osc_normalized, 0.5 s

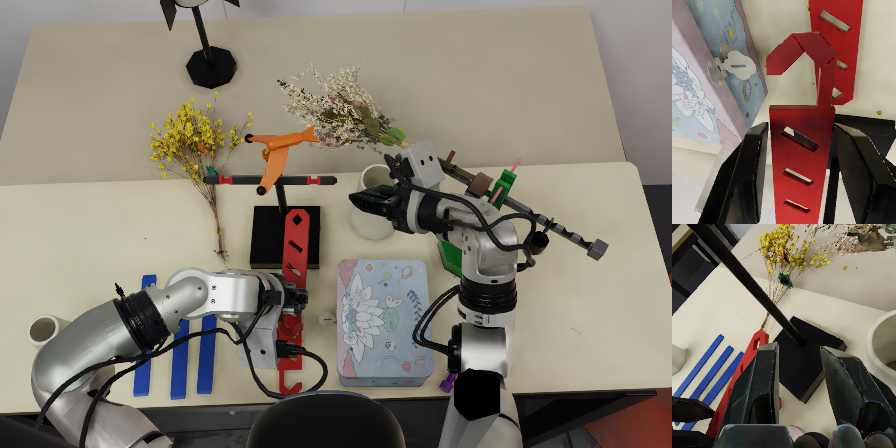R 389 -54 178, 51 74 -43, 58 -67 -46, 23. L 274 52 94, 28 -32 -91, 20 94 -27, 35. Camera -9 -3 864, 46 -2 -89, -5 -100 -1

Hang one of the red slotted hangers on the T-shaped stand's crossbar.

[-0.058, 0.064, -0.036, 0.212, 0.118, -0.037, 0.47, 0.120, -0.133, 0.083, -0.152, -0.147, -0.048, 1.00]
